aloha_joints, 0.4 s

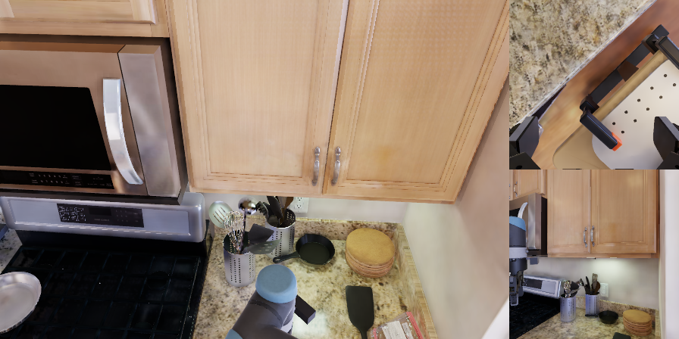R joints -205 -116 116 -93 -89 18, 347 -9 323, 5 0 -100, -68 -73 -3, 85. Camera -120 -1 1214, 79 6 -60, 7 -100 0
[-3.582, -2.023, 2.025, -1.618, -1.552, 0.309, 1.00]

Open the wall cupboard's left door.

[-3.622, -1.913, 1.930, -1.998, -1.393, 0.164, 1.00]
